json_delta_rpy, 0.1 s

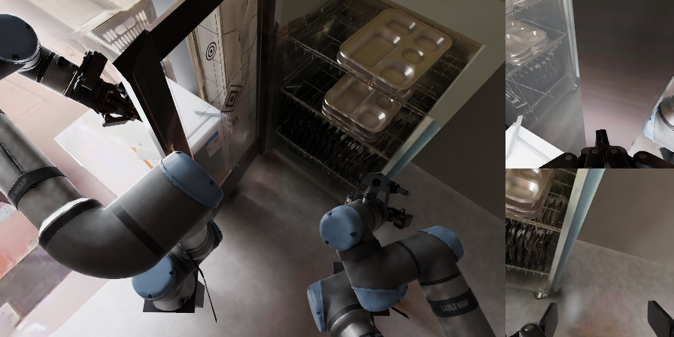R 173 -305 244, 41 -62 -67, -56 -75 35, 87. L 341 322 384, -8 -73 -67, -99 11 0, 1. Camera -119 44 994, 47 0 -88, 1 -100 0

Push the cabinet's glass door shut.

{"right": {"position": {"x": -2.0, "y": 0.2, "z": 0.8}, "rotation": {"roll": 0.3, "pitch": 0.0, "yaw": -0.4}}, "left": {"position": {"x": -8.9, "y": -15.1, "z": 0.0}, "rotation": {"roll": 0.0, "pitch": -0.1, "yaw": 0.8}, "grip": 0.00}}
